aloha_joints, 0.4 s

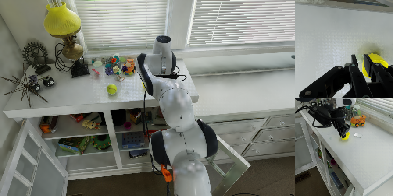R joints -6 29 -14 -67 9 110 -7, 740 -204 68, 25 -4 -97, 21 98 1, 18. Camera -16 192 793, 64 -29 -71, -41 -91 1
[-0.109, 0.503, -0.246, -1.169, 0.163, 1.917, -0.123, 0.21]

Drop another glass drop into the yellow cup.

[-0.088, 0.629, -0.236, -0.966, 0.166, 1.919, -0.055, 0.00]
